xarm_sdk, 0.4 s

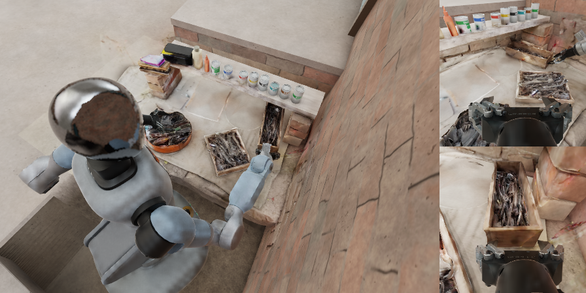R 686 -32 50, 63 33 -70, 57 -82 12, 87. L 306 330 247, 80 -21 -57, -26 -97 -1, 104. Camera 36 -417 1273, 31 41 -86, 79 -61 0
right.set_servo_cartesian([686.5, -31.8, 50.2, 169.9, -44.9, 41.9])
right.set_gripper_position(718)
left.set_servo_cartesian([306.1, 329.5, 246.8, -179.2, -55.4, -15.6])
left.set_gripper_position(850)

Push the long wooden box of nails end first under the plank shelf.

right.set_servo_cartesian([700.8, -17.0, 52.8, 170.2, -45.4, 41.5])
right.set_gripper_position(706)
left.set_servo_cartesian([306.1, 329.4, 247.0, -179.3, -55.5, -15.5])
